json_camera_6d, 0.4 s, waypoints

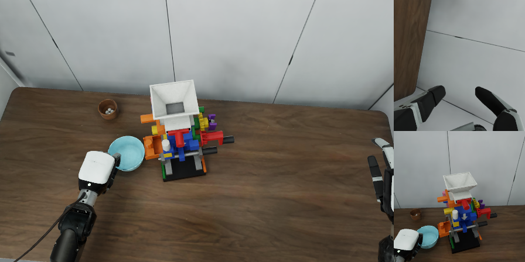R 375 43 681, -4 -62 78, -21 -76 -62, 38, tips -6 127 182, -7 183 178, -16 123 108, -30 128 112, -51 130 118. L -257 113 1014, 14 16 98, 45 -89 8, 4, tips 41 149 164, 41 170 160, 39 129 100, 54 131 101, 76 130 103. Camera 1005, 0 -44 -90
{"right": {"position": [0.375, 0.043, 0.681], "rotation": [-0.977, 0.187, 0.102, -0.210, -0.758, -0.617], "gripper": 0.038, "thumb": [-0.006, 0.127, 0.182], "index": [-0.007, 0.183, 0.178], "middle": [-0.016, 0.123, 0.108], "ring": [-0.030, 0.128, 0.112], "little": [-0.051, 0.130, 0.118]}, "left": {"position": [-0.257, 0.113, 1.014], "rotation": [-0.879, -0.433, 0.200, 0.454, -0.888, 0.077], "gripper": 0.004, "thumb": [0.041, 0.149, 0.164], "index": [0.041, 0.170, 0.160], "middle": [0.039, 0.129, 0.100], "ring": [0.054, 0.131, 0.101], "little": [0.076, 0.130, 0.103]}}

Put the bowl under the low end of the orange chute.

{"right": {"position": [0.374, 0.042, 0.680], "rotation": [-0.975, 0.190, 0.112, -0.218, -0.755, -0.619], "gripper": 0.044, "thumb": [-0.005, 0.129, 0.181], "index": [-0.007, 0.182, 0.178], "middle": [-0.016, 0.123, 0.108], "ring": [-0.030, 0.128, 0.112], "little": [-0.051, 0.130, 0.118]}, "left": {"position": [-0.234, 0.113, 1.017], "rotation": [-0.873, -0.437, 0.217, 0.462, -0.883, 0.083], "gripper": 0.000, "thumb": [0.042, 0.149, 0.164], "index": [0.041, 0.170, 0.160], "middle": [0.039, 0.129, 0.100], "ring": [0.054, 0.131, 0.101], "little": [0.076, 0.130, 0.103]}}
